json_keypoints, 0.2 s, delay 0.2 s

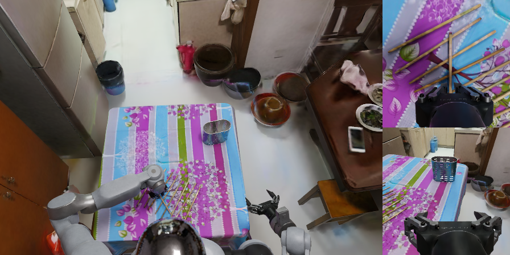R 294 -346 206, 77 20 -60, 26 -97 1, 102. L 363 99 16, 0 0 -100, 50 -87 0, 16. Camera -29 -36 1408, 49 -3 -87, -7 -100 0
{"right": {"points": [201.2, -370.3, 277.8, 278.0, -287.0, 205.3, 309.7, -404.6, 205.9]}, "left": {"points": [362.7, 99.2, 135.6, 371.7, 83.8, 15.5, 353.6, 115.2, 15.6]}}

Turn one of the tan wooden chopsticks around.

{"left": {"points": [364.2, 99.9, 128.6, 373.0, 85.2, 8.5, 354.9, 116.1, 8.8]}}
